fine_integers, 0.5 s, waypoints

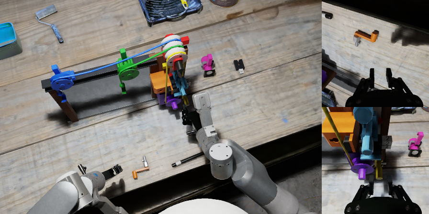R 451 -178 155, 86 -3 -50, -4 -100 0, 24. L 332 117 109, 26 -33 -91, -17 91 -38, 23. Camera 119 34 1067, 37 -12 -92, -31 -95 0
45081,-17822,15476,27042,-461,15562,2449,33232,11718,10949,-3183,28511,-5337,2257

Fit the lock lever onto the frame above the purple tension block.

45098,-17847,15502,27027,-438,15566,2527,32173,8037,8723,-461,27939,-2404,2297
